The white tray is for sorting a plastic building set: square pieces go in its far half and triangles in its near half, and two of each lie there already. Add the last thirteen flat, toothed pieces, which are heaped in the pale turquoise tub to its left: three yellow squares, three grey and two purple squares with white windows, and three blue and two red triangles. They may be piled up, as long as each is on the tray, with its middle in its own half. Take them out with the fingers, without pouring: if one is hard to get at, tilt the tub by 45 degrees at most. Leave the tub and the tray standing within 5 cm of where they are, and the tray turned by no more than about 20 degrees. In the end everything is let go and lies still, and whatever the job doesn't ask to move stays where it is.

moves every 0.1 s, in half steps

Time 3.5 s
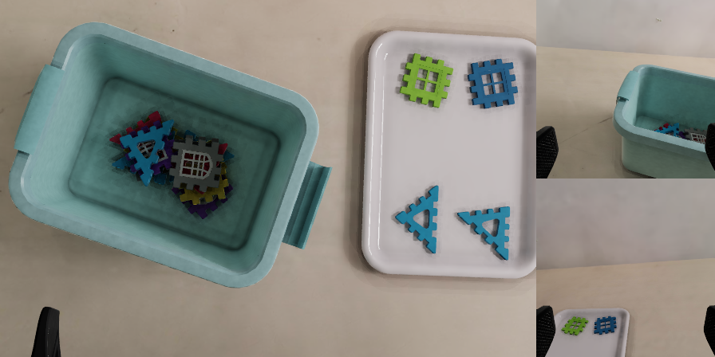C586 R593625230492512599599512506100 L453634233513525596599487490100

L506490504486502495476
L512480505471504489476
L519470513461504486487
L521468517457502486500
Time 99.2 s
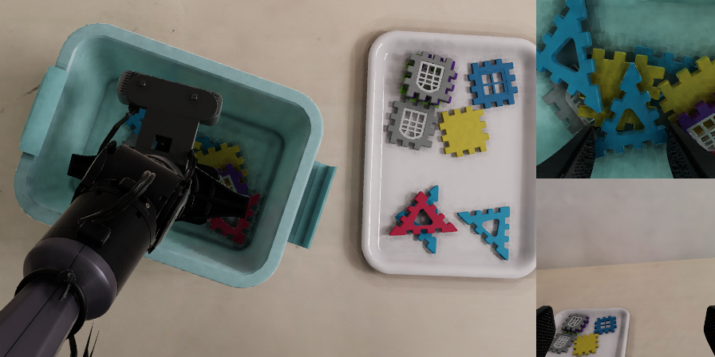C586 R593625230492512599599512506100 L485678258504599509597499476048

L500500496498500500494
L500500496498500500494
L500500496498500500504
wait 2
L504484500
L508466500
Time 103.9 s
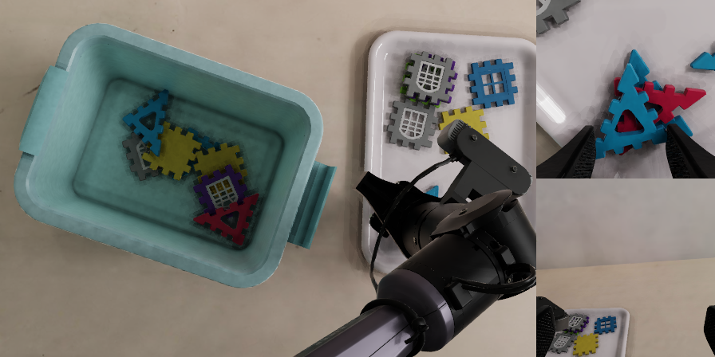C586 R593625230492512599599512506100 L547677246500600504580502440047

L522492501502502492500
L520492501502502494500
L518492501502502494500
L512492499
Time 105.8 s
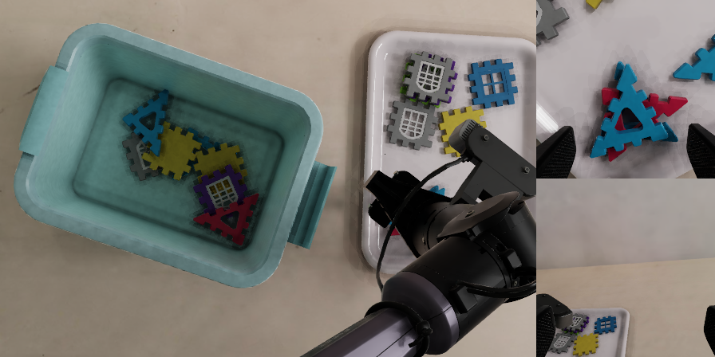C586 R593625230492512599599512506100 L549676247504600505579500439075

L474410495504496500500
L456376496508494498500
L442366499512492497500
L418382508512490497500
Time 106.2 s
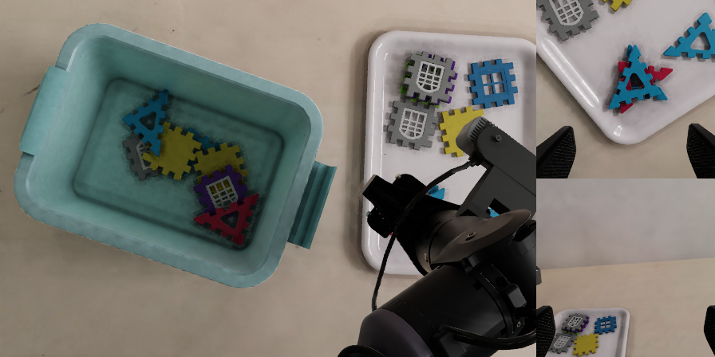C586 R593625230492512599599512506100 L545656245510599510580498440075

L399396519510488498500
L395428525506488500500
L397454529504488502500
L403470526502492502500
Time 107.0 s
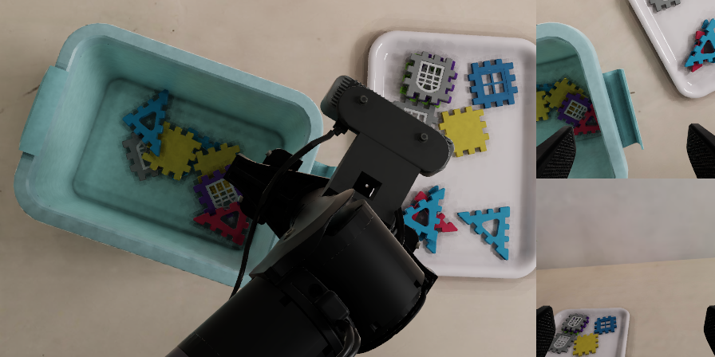C586 R593625230492512599599512506100 L518640251510599513586498449075

L435502521498494498500
L439512521500494498500
L435524521500494500500
L425532523498492500500
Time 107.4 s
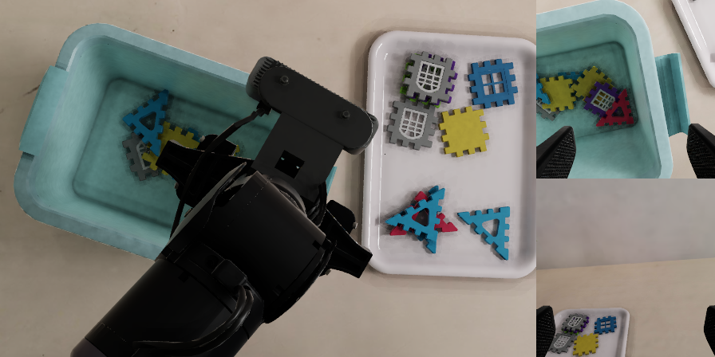C586 R593625230492512599599512506100 L506642254511599513588497452075

L443524521498492500500
L447534518500492500500
L449546516500492500500
L441560517500490500500
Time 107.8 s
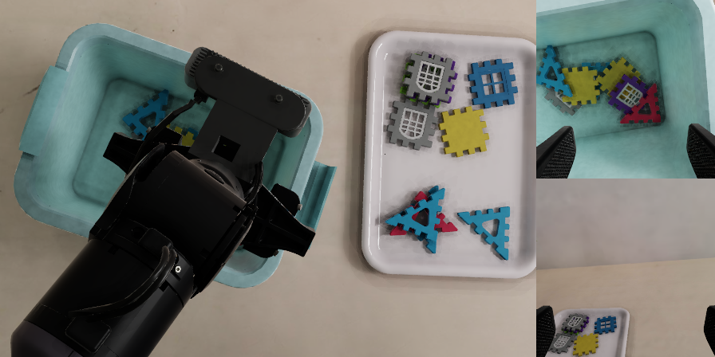C586 R593625230492512599599512506100 L497648256510599512590497456075

L443568517502490500500
L449574516504490502500
L469552513504494502500
L476548511502496502500
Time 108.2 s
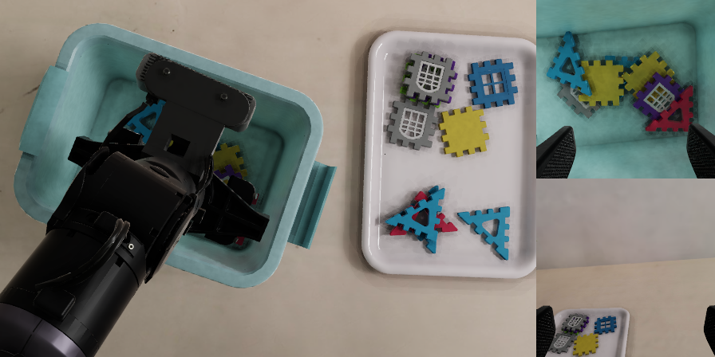C586 R593625230492512599599512506100 L490657258509599514592497460075

L476552509502496502500
L480544507
L480544505
L482542507
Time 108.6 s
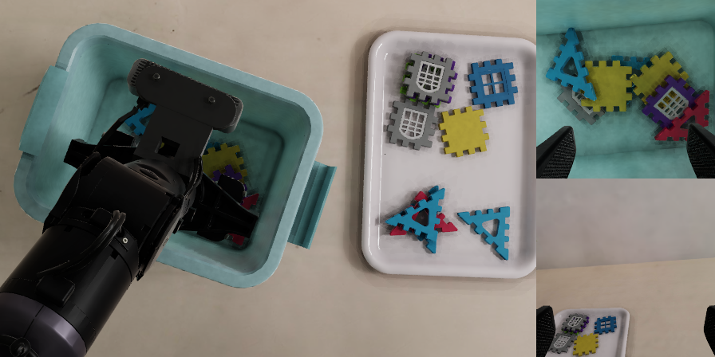C586 R593625230492512599599512506100 L488663258510598515592497462075

L480542505500498504500
L484532503
L486528503
L486526505
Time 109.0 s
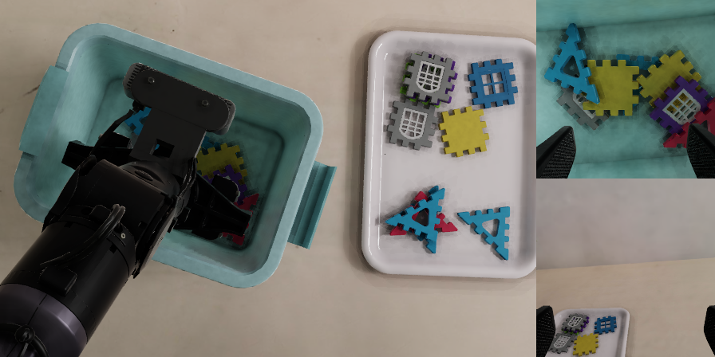C586 R593625230492512599599512506100 L487667259509598516593497462075

L484528505
L484528503
L486528503
L486528503
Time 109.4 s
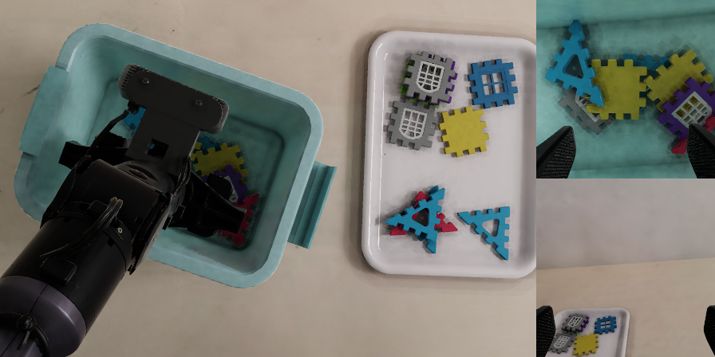C586 R593625230492512599599512506100 L485670259509598516593498463075

L488524503
L490518500
L492514500
L492512500
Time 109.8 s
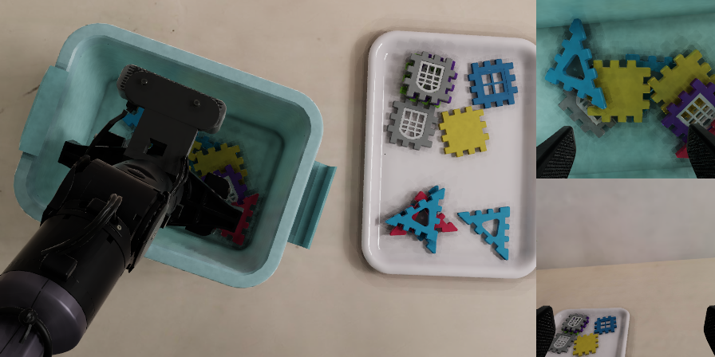C586 R593625230492512599599512506100 L485671259509598516593498463075

L492512500
L492512498
L492508498
L496506500
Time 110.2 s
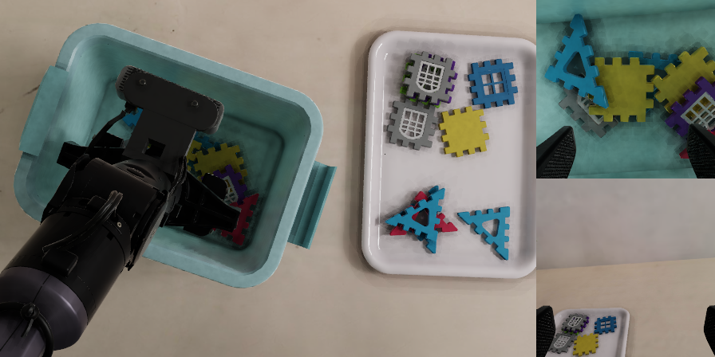C586 R593625230492512599599512506100 L484672259508598515593498463075

hold
hold
hold
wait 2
L498508508494504502494
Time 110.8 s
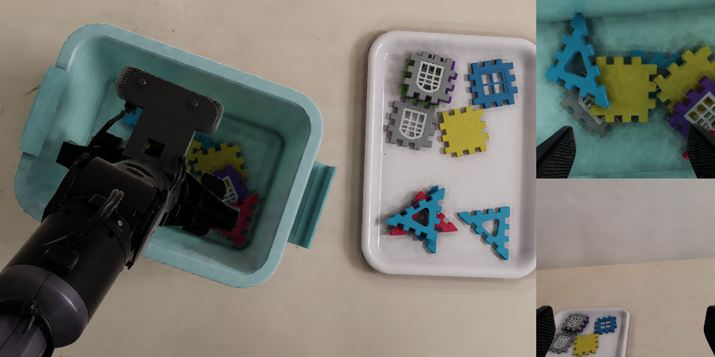C586 R593625230492512599599512506100 L484673259508599515593499462074

L497514514490510504494
L497516516486512507488
L498510508488508505488
L500510498490504502488
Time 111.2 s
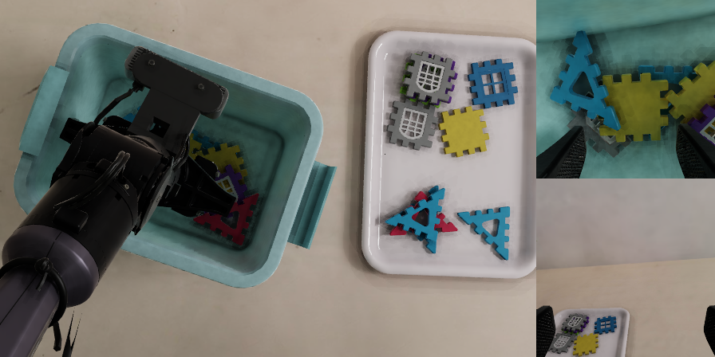C586 R593625230492512599599512506100 L483675263505599511590500457059

L502512496494500500492
L502514494496500500495
L502516496
L502516496
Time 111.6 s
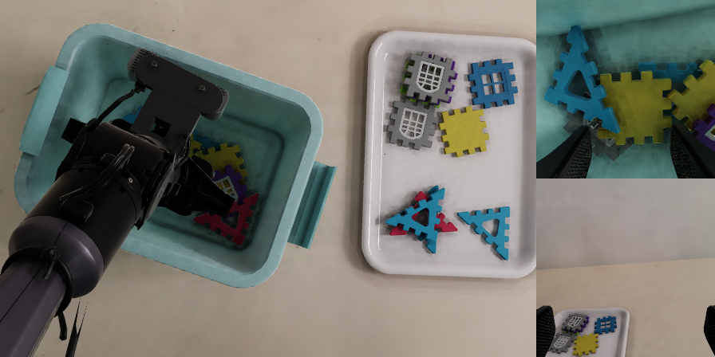C586 R593625230492512599599512506100 L483677262505599509590500456053

L502514498
L502508496
L502504496
L502502496
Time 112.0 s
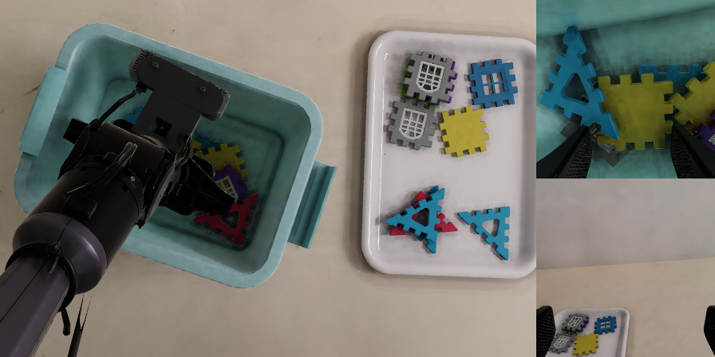C586 R593625230492512599599512506100 L483679262505599509590500456053

L502500496
L502500496
L502502496
L502500496
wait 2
